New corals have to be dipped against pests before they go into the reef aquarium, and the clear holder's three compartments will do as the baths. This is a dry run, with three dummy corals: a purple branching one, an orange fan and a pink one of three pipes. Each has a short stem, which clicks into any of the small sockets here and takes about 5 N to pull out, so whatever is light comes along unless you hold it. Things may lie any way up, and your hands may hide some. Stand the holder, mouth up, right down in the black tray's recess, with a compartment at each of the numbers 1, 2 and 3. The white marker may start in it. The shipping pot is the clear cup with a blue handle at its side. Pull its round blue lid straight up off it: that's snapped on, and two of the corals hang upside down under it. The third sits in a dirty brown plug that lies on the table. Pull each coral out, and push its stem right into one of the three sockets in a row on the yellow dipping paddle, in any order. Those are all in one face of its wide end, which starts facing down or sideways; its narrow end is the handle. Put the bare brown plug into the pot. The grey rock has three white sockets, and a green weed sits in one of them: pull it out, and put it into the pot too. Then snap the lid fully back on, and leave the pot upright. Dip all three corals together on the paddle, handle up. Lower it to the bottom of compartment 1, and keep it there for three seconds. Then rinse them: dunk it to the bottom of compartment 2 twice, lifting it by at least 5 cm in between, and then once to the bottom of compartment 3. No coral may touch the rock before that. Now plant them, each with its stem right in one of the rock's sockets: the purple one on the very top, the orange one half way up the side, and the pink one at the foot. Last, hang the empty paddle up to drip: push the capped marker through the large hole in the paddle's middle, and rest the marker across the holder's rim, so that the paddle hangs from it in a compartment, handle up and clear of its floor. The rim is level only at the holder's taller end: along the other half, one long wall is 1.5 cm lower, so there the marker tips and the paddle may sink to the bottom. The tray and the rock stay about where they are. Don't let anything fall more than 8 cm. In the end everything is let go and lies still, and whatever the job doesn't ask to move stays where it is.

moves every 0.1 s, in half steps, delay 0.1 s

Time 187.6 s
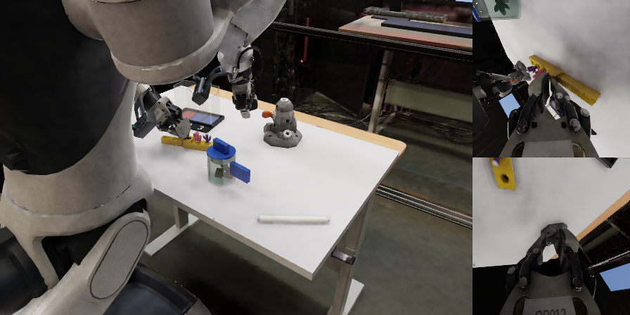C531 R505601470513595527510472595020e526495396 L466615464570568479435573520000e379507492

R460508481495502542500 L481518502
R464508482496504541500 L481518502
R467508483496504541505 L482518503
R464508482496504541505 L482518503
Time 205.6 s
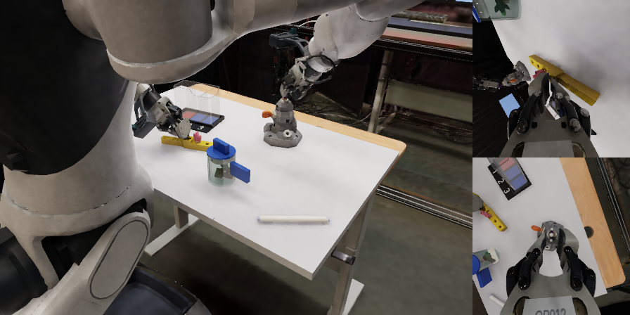C531 R531588478465575556586502551020e544504373 L466615464570568479435573520000e379507492

R437424480504476502500 L482518503
R420458478503470500500e503490485 L482518503
R426494479503472500500e504508495 L482518503
R431512480501476502500 L482518503
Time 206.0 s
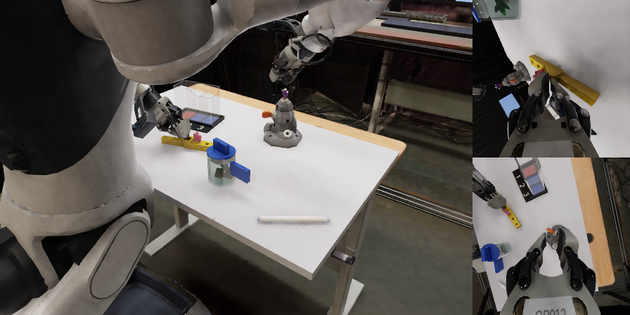C531 R521578474457575550577501564020e545500370 L466615464570568479435573520000e379507492

R435524482501478502500 L482518503
R435532484501476502500 L482518503
R433540481500476503500 L482518503
R434538480500476503505 L482518503
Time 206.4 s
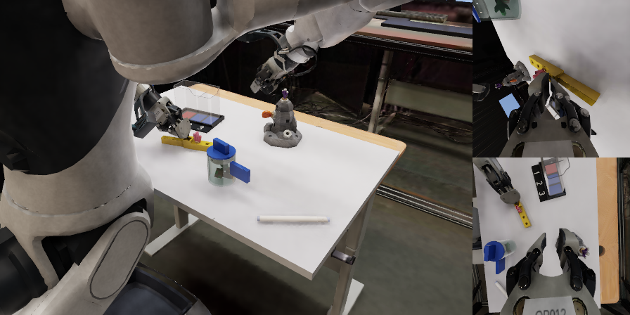C531 R509584470449575543565500576020e544503372 L466615464570568479435573520000e379507492

R434538480498476501505 L482518503
R433538481500478500500 L482518503
R433538481501478502500e495532519 L482518503
R434538480500476503500e493534520 L482518503
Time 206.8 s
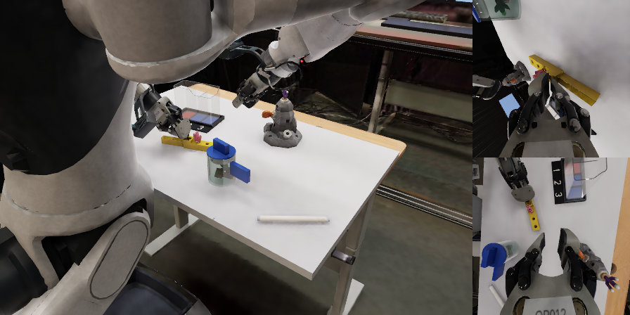C531 R497593466444575534552500585025e543507376 L466615464570568479435573520000e379507492

R439534484500478503500 L482518503
R460520493501488502500 L482518503
R468516494501490502500 L482518503
R468514492501488502500 L482518503
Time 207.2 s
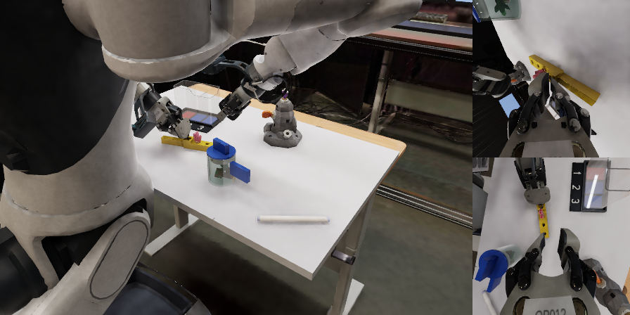C531 R488600463440575527541500591025e542512380 L466615464570568479435573520000e379507492

R468514492500490503500 L482518503
R476512496501492502500 L482518503
R479508496500492500500 L482518503
R480506497 L482518503
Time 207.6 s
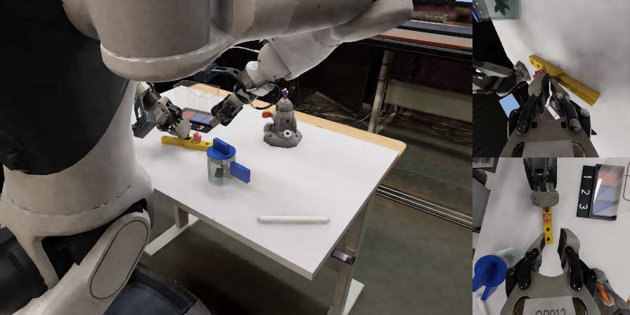C531 R483603462438575523535500594025e541514382 L466615464570568479435573520000e379507492

R484504499501496502500 L482518503
R488504497501496502500 L482518503
R487502500501496502500e493490513 L482518503
R486502498500496500500e489488516 L482518503
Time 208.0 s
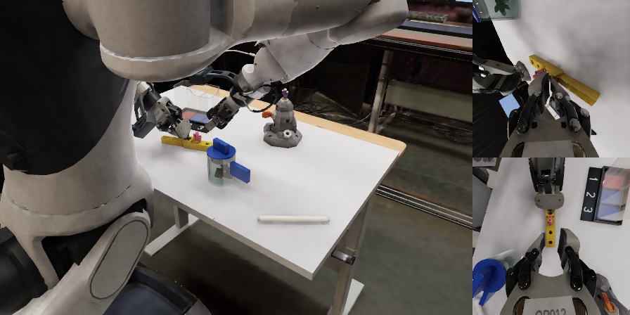C531 R480605461437575521532500595025e540515383 L466615464570568479435573520000e379507492

R492504499 L482518503
R496500501 L482518503
R496496501 L482518503
R497496500 L482518503
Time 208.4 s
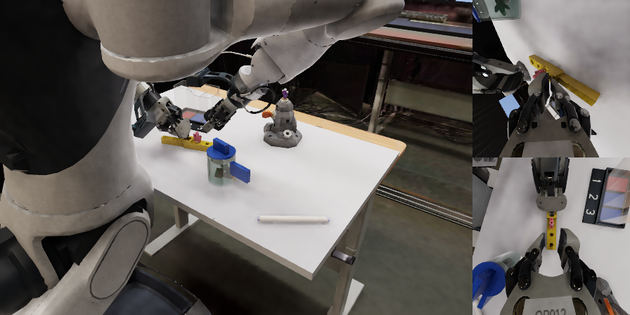C531 R479606461437575520531500595025e539514385 L466615464570568479435573520000e379507492

R497496500 L482518503
R497496500 L482518503
R496496501 L482518503
R496496501 L482518503
R498496501 L482518503
L482518503
L482518503
L482518503
L482518503
L482518503
L482518503
L482518503
R488512504 L482518503
R479522506501498502500 L482518503
R478526504 L482518503
R491516505 L482518503
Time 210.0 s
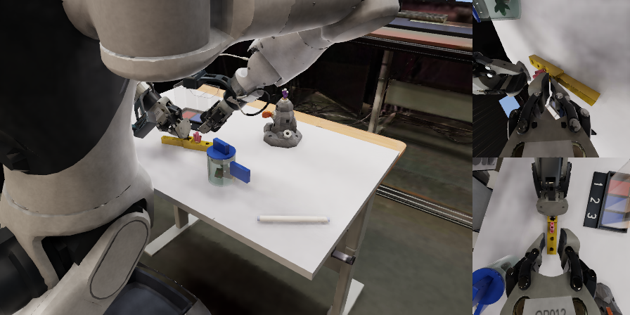C531 R476607461436574520530500595025e538515386 L466615464570568479435573520000e379507492

R492512506 L482518503
R492512506 L482518503
R490514503 L482518503
R492512503 L482518503
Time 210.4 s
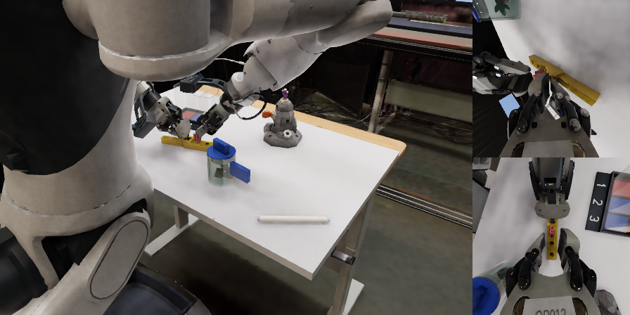C531 R474610462436574520530500595025e536517388 L466615464570568479435573520000e379507492

R491512505 L482518503
R492512506 L482518503
R494512505 L482518503
R497508502500502500475 L482518503
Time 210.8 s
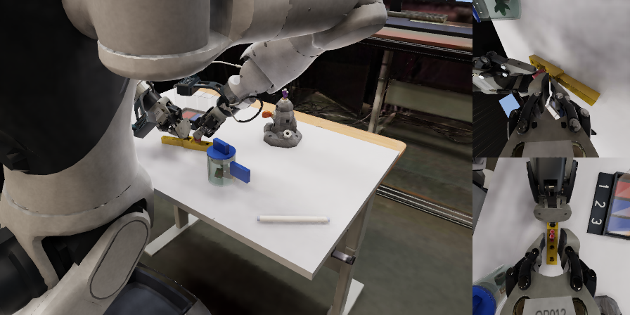C531 R472612462436574520530500595025e536519389 L466615464570568479435573520000e379507492

R498504501501502502475 L482518503
R500502500500500500486 L482518503
R502502499500500500493e496492505 L482518503
R501502502502500499493 L482518503
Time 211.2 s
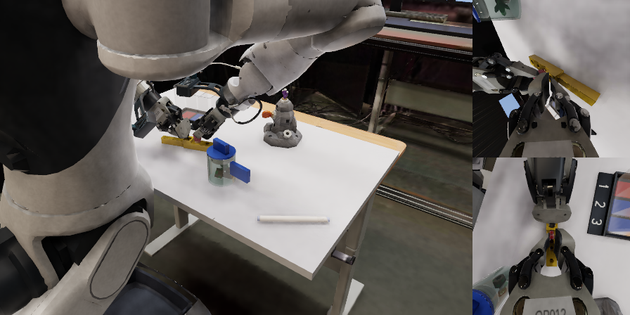C531 R472612463436574520531500595008e535519389 L466615464570568479435573520000e379507492

R501502502502500499493 L482518503
R500502500 L482518503
L482518503
L482518503
L482518503
L482518503
L482518503
L482518503
L482518503
R502488499 L482518503
R500474497 L482518503
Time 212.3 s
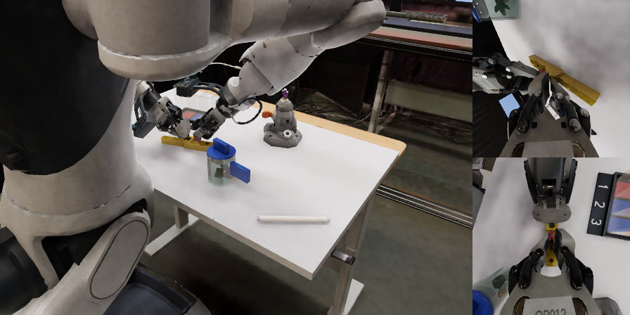C531 R472612463436574521531500595008e535518390 L466615464570568479435573520000e379507492

R500466497 L482518503
R500466497 L482518503
R500478500 L482518503
R500490500 L482518503
